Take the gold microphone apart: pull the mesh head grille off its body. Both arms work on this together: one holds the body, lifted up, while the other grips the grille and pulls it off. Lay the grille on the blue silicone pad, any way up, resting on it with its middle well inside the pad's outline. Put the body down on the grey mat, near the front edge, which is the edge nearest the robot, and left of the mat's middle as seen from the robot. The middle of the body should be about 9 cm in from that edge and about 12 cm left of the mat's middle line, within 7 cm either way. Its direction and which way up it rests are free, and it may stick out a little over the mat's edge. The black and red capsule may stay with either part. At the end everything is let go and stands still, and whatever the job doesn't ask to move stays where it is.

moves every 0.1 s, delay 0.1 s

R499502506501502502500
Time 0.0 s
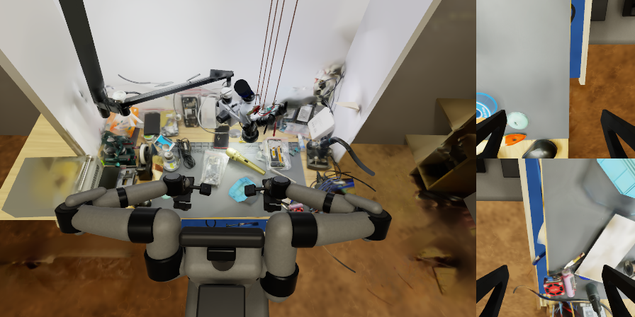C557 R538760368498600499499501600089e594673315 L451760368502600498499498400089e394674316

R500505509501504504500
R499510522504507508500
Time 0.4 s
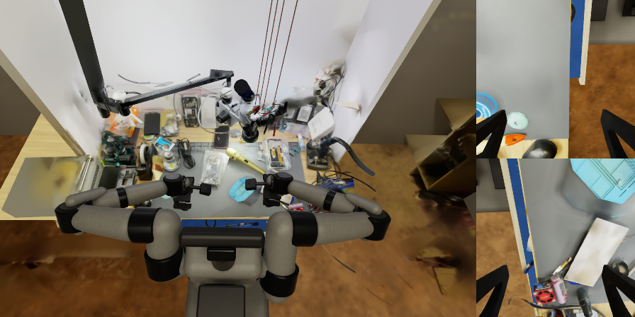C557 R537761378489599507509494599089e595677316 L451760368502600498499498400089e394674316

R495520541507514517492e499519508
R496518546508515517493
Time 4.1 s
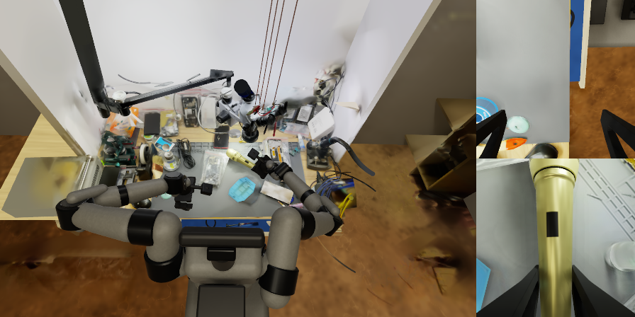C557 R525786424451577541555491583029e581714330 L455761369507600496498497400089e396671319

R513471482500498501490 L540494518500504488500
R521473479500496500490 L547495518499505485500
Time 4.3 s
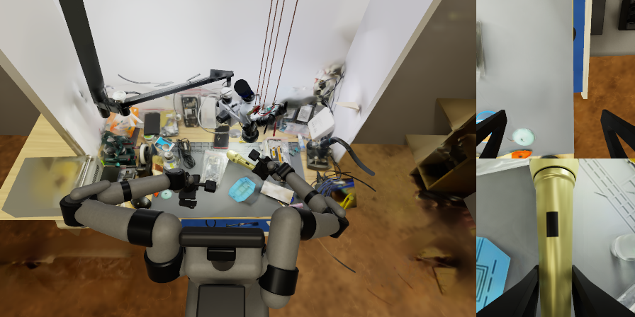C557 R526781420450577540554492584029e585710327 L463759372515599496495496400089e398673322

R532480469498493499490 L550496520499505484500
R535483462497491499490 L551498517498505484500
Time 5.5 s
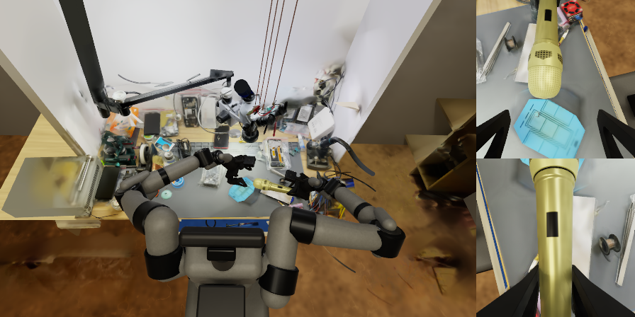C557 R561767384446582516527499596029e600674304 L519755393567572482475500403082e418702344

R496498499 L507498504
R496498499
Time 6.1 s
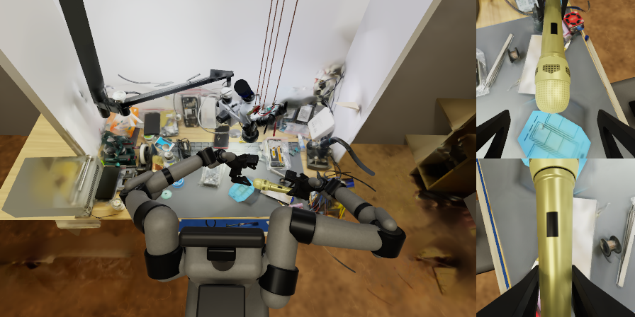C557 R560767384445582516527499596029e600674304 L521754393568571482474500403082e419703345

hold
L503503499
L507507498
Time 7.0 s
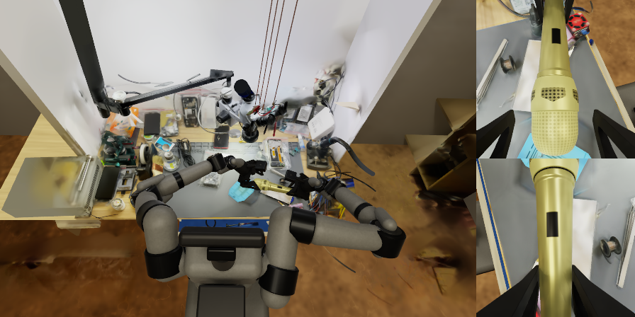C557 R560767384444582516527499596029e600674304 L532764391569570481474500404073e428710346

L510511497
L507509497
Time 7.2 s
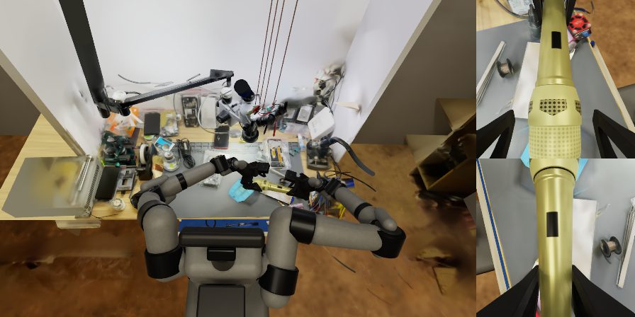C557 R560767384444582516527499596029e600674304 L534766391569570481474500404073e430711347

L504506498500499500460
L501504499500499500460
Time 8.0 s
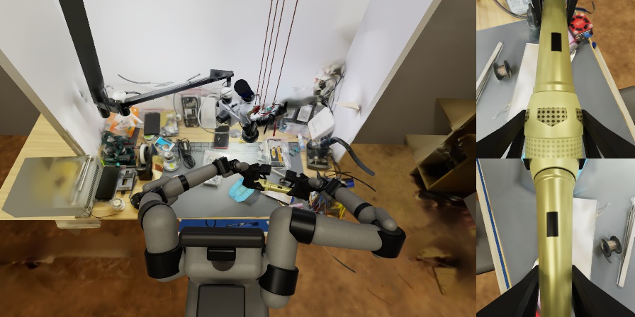C557 R560767383445582516527499596029e600674304 L535767390569570482474500403050e430712346

L489496503
L485497504
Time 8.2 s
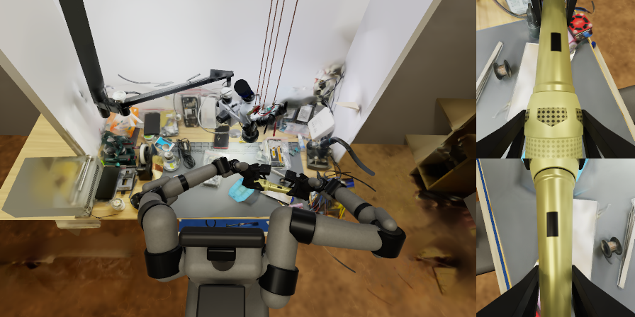C557 R559767384444581516526499596029e600674304 L534767390569570481474500403050e430712346

R503501500 L479498506
R503500500 L472499509
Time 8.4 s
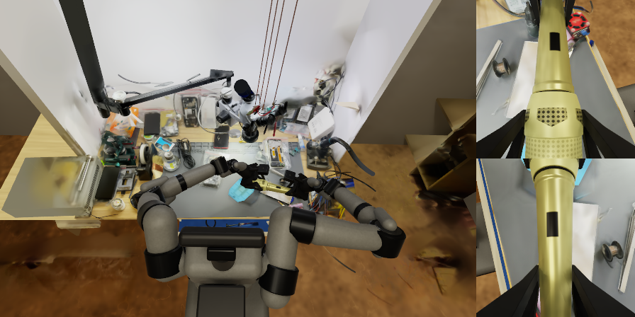C557 R558766383443580515525499597029e600674304 L532766390569569480473500404050e428711346

R506502500 L462500513
R510503500499501497490 L455502517501498502490
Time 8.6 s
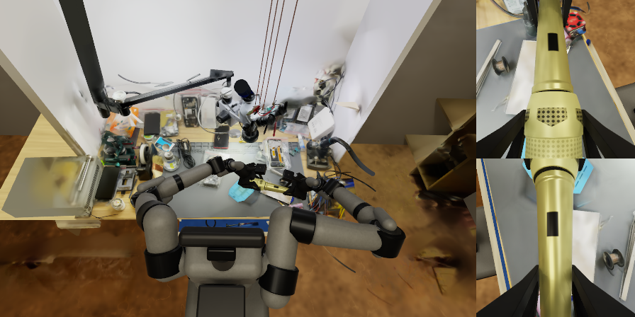C557 R554765384440578515524499597029e600675304 L528765390570568479471500404050e425710345

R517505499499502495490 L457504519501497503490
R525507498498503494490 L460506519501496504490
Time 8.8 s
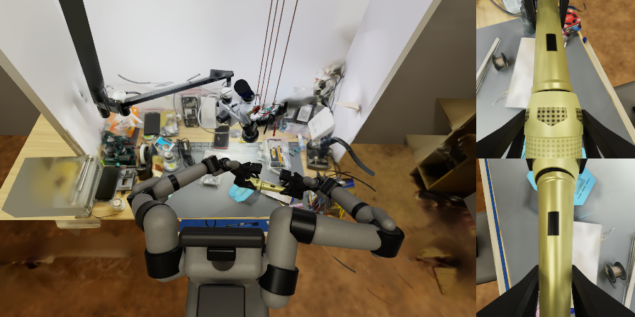C557 R552765383439578515523500597029e600674304 L523765391570568479471501404049e421709343

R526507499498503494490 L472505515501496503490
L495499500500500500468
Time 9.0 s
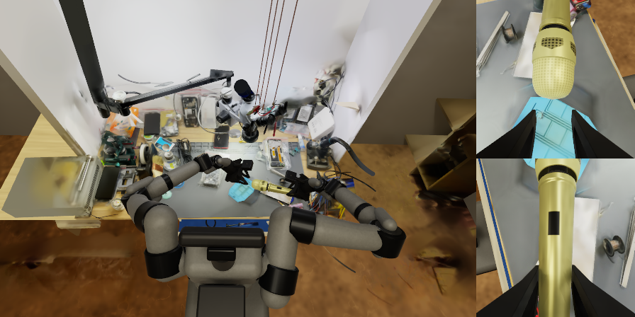C557 R562768383446583515528501596029e600674304 L514767396568571484477500403013e419708343

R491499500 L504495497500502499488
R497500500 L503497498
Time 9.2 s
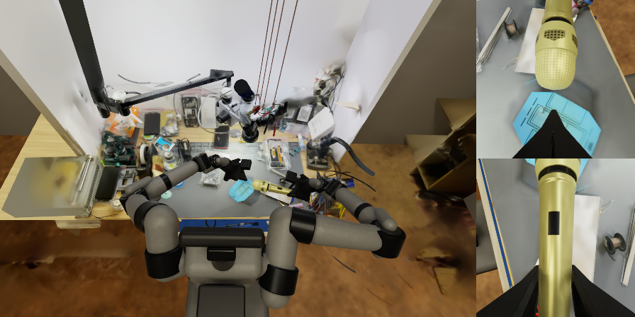C557 R560768383444582515526501596029e600674304 L514767396568571484476501403000e419708342

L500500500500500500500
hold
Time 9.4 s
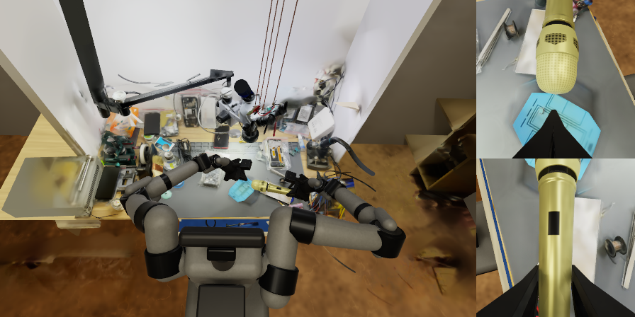C557 R560768383444582515526501596029e600674304 L515767396569571483476501403000e419708342

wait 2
L500500500500500500540
L500500500500500500540
L500500500500500500540
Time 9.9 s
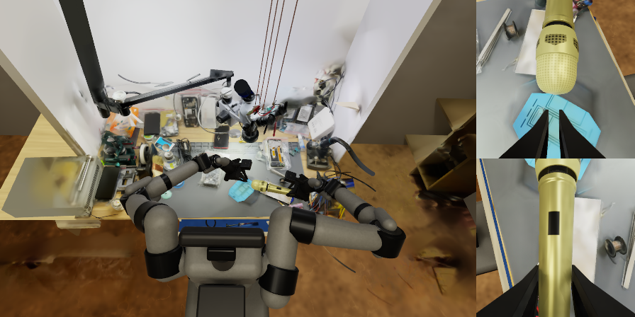C557 R560768383444582515526501596029e600674304 L515767396569571483476501403029e419708342

L500500500500500500540
L500500500500500500530
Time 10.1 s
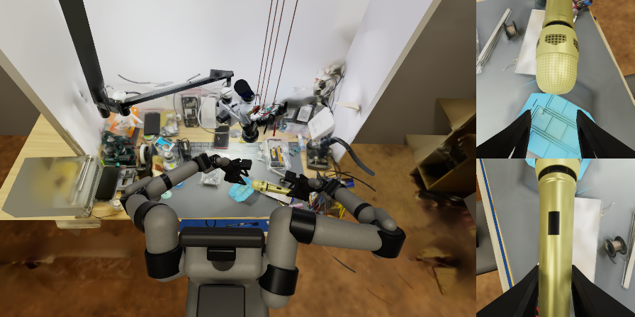C557 R560768383444582515526501596029e600674304 L515767396569571483476501403057e419708342

L500500500500500500515
hold
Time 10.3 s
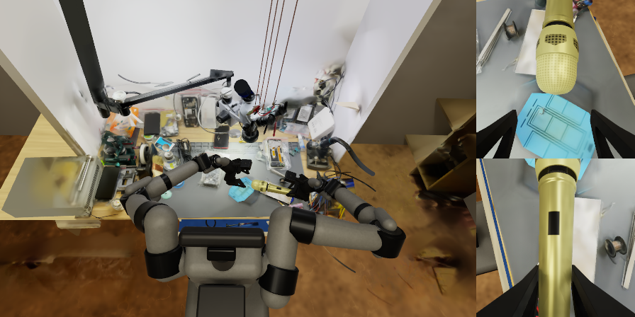C557 R560768383444582515526501596029e600674304 L515767396569571483476501403071e419708342

hold
hold
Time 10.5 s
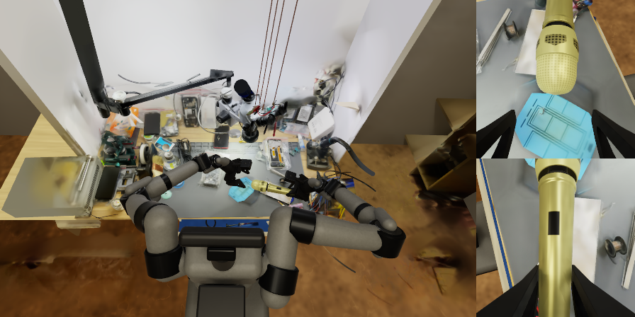C557 R560768383444582515526501596029e600674304 L515767396569571483476501403071e419708343

hold
L505501498
L511501496
L524502492500502500500
L534501490500503500500
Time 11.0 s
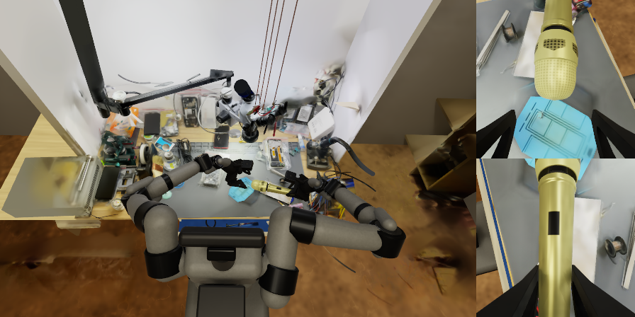C557 R560768383444582515526501596029e600674304 L519767394568571483475501403071e421709343

L538503489499503499500
L535505490
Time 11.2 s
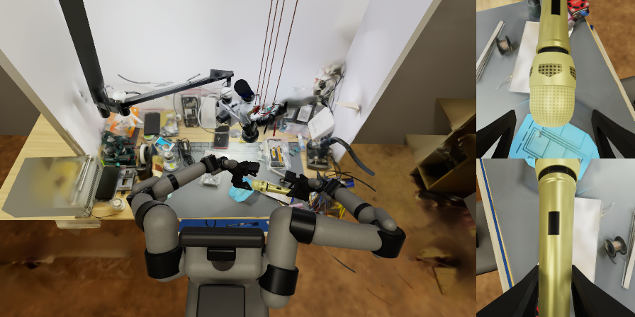C557 R560768383444582515526501596029e600674304 L526767392568571480472500404071e425710345

L525510493
L519513494
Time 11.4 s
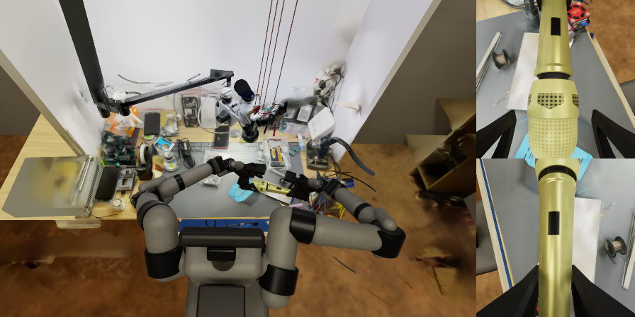C557 R560768383444582515526501596029e600674304 L532769390568570480471500404071e429712346

L511512498
L508509498
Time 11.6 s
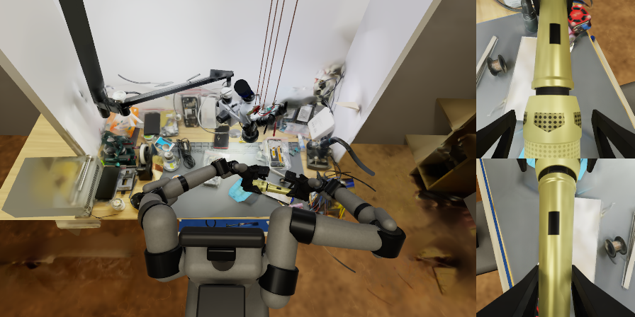C557 R560768383444582515526501596029e600674304 L534771390568570480472500404071e431714346

L505503499500501500460
L502501499500501500460
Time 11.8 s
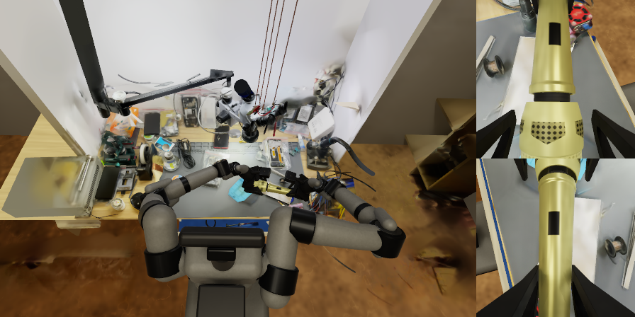C557 R560768383444582515526501596029e600674304 L535772390568571480472500404057e432714346

L501500499500500500460
L501500499500500500460
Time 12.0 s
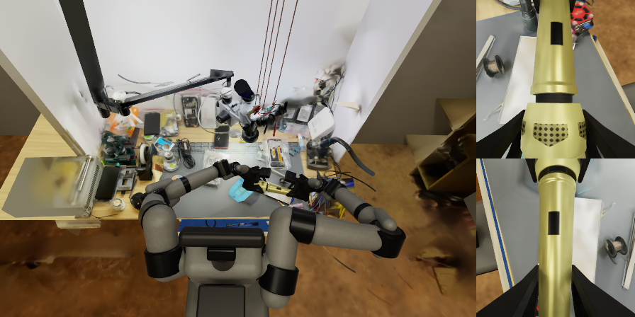C557 R560768382444582514526501596029e600674304 L535772390568571480472500404050e432714346

L501500499500500500460
L501501499500500500460
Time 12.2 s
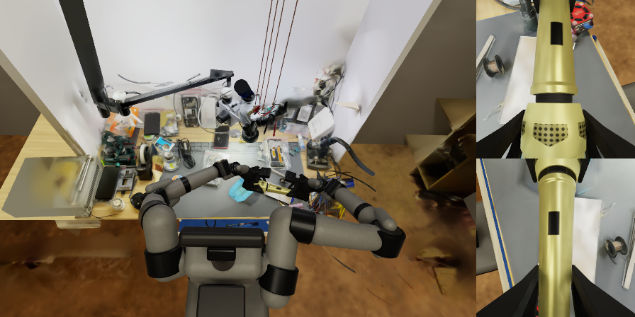C557 R560768382444582514526501596029e600674304 L535772390568571480472500404050e432714346

L499501500
L496501501
L494501502
L494500502
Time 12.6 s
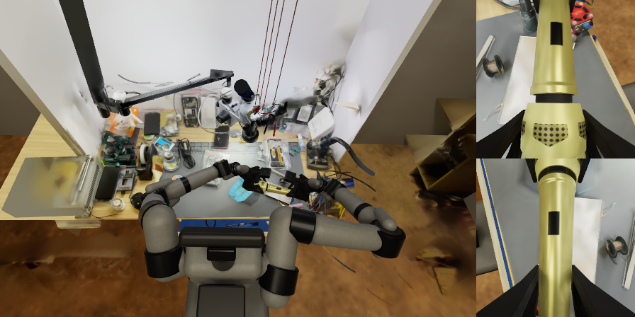C557 R560768382444582514526501597029e600674304 L535773390568570480472500404050e432714346

L492501503
L491501504
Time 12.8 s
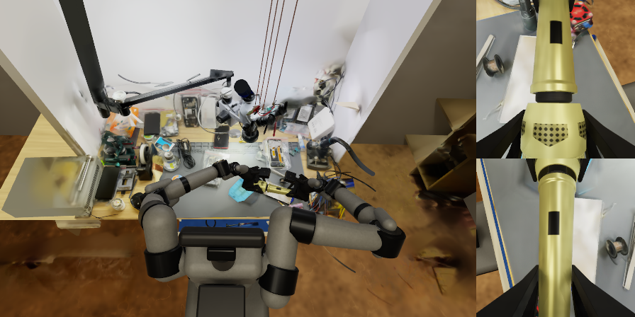C557 R559768382444581514526501597029e600674304 L534773390568570480472500404050e431714346

L493501503
L497499501
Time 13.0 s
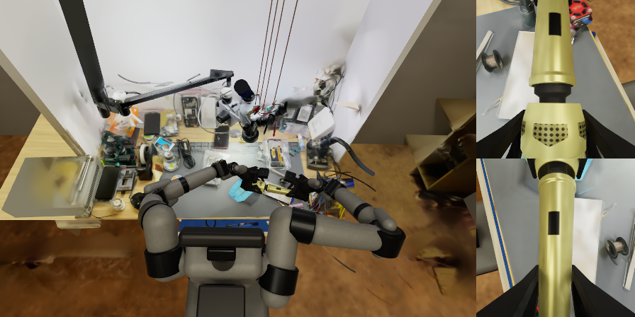C557 R559768382444581514526501597029e600674304 L533774390567571480472500404050e431714346

L499498501
L499499501
